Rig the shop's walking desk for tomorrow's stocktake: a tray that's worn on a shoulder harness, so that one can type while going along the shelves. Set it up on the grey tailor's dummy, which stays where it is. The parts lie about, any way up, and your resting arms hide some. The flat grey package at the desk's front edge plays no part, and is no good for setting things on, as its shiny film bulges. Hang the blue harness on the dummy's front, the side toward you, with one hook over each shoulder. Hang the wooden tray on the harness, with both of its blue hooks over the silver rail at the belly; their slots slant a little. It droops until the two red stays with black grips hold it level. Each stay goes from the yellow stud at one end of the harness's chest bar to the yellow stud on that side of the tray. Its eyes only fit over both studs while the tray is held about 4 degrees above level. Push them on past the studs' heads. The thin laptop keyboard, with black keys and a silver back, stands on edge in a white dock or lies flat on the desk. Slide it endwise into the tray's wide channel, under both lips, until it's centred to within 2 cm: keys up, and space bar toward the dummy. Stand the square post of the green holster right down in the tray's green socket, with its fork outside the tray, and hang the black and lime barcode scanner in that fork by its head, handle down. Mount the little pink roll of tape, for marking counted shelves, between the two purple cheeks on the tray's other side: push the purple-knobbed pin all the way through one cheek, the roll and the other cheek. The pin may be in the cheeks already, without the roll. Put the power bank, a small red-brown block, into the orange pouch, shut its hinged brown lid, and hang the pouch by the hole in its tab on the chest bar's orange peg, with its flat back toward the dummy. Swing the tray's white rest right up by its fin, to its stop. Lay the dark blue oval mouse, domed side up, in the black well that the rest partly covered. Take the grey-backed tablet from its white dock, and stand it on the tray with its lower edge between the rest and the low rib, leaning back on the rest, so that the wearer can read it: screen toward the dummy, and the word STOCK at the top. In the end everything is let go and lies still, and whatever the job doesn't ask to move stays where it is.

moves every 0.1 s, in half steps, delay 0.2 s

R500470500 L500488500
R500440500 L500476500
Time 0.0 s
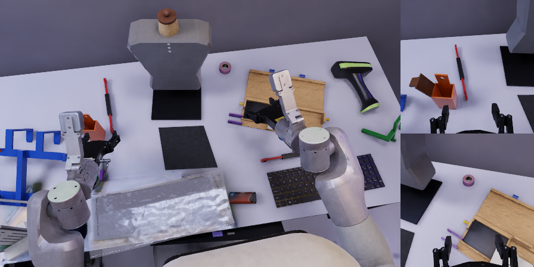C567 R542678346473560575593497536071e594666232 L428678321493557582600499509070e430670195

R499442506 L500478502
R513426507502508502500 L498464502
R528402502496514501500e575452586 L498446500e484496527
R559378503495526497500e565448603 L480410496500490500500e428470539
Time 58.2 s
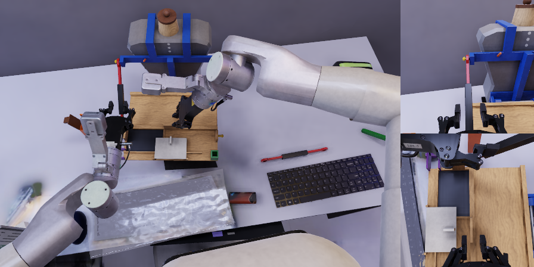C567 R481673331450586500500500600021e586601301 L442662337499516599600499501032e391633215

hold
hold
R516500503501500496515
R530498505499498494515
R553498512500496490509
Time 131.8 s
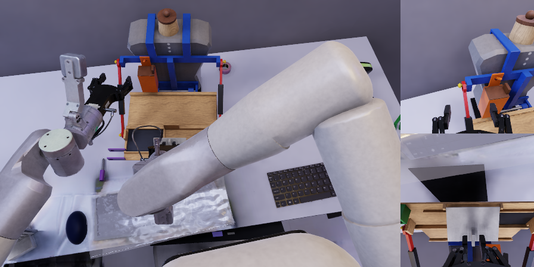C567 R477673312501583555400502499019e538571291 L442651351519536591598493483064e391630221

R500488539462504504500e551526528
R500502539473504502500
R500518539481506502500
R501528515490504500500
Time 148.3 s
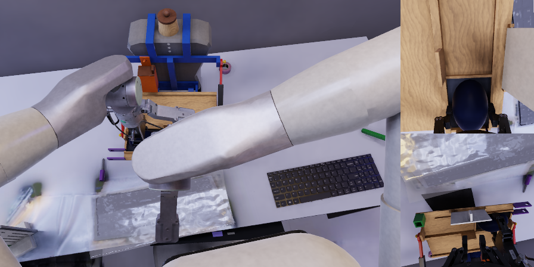C567 R479657297488595528401487499019e558560291 L457684320501600501501501400058e416582261

hold
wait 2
L498478498
L498456500
L499446504
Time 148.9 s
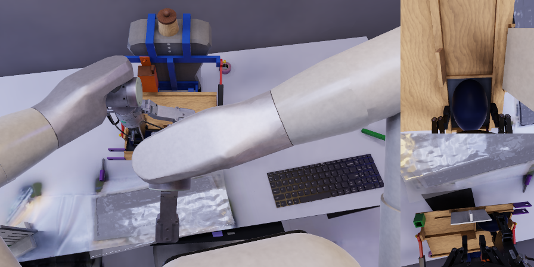C567 R479657297488595528401487499019e558560291 L457683319500600501501501400066e416582261

L502446502
L500468500
L500488502
hold
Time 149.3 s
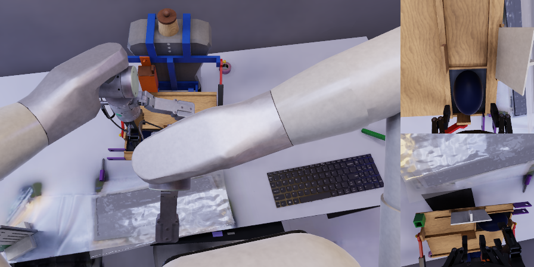C567 R480657297488595528401487499019e558560291 L457674320500600502501502400066e416577259

hold
R515506507500498500540
R529512517498498502540
R547520527498498502538
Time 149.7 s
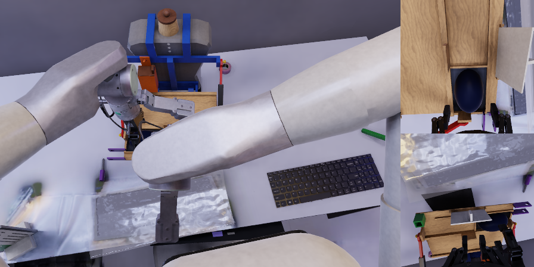C567 R480657297487595528401487499025e559560292 L457673320500600502501502400066e416577258

R559524531499496504519
R552522526499498504508
R552522524497498503500
R558526527
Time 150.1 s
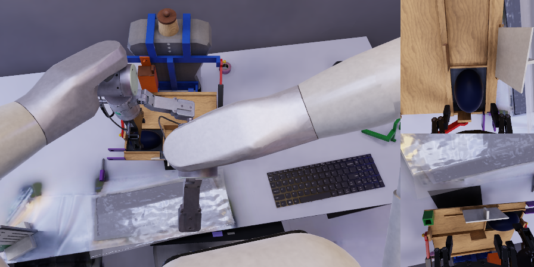C567 R489661302485595527401485495068e569561293 L457673320500600502501502400066e416577258

R565528529499498504500
R545520520
R547520519500500502500
R556524523501498504500e564526496
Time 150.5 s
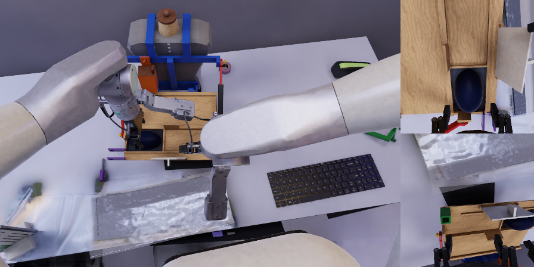C567 R499665307482595526402483493068e581563293 L457673320500600502501502400066e416577258

R568530525501498504500e577534493
R548524515
R548522513
R555524518502498502500
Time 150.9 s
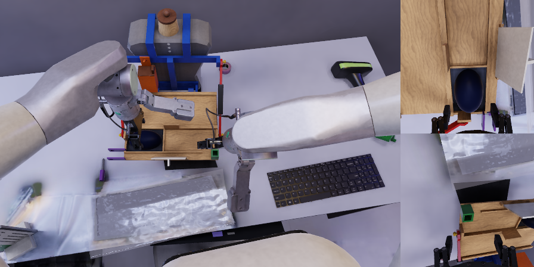C567 R510670311479594527402481490068e592567291 L457673320500600502501502400066e416577258

R567528523e576548480
R548520515e565550486
R547524508500502500500
R557528512
